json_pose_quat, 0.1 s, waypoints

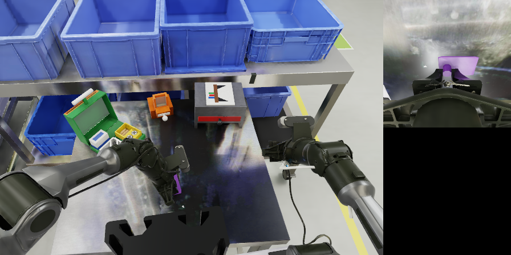R 266 -323 160, 64 -6 -77, 9 100 0, 64. L 257 -3 45, 4 -33 -94, 99 13 0, 15. Camera -116 -6 739, 65 -9 -76, -14 -99 0
{"right": {"position": [0.266, -0.323, 0.160], "rotation": [0.342, 0.041, 0.939, -0.016], "gripper": 0.064}, "left": {"position": [0.257, -0.003, 0.045], "rotation": [0.127, 0.648, 0.742, -0.112], "gripper": 0.015}}

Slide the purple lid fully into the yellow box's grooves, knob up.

{"right": {"position": [0.267, -0.322, 0.160], "rotation": [0.340, 0.037, 0.940, -0.014]}, "left": {"position": [0.332, 0.010, 0.066], "rotation": [0.154, 0.530, 0.828, -0.094], "gripper": 0.000}}
